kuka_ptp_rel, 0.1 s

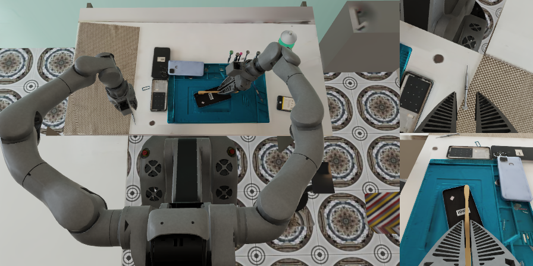R joints -6 -40 -105 -49 42 8 68, 583 -158 38, -3 56 -83, 100 5 0, 9. L joints -8 55 110 -93 10 -30 -69, 493 243 59, 0 0 -100, -35 94 0, 37. Camera -6 -43 1244, 31 -1 -95, -2 -100 1

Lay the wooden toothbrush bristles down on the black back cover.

R: PTP_REL {A1 0.48, A2 0.56, A3 -2.16, A4 0.78, A5 1.52, A6 0.84, A7 -0.40}
R: GRIP(0.0)
L: GRIP(37.8)
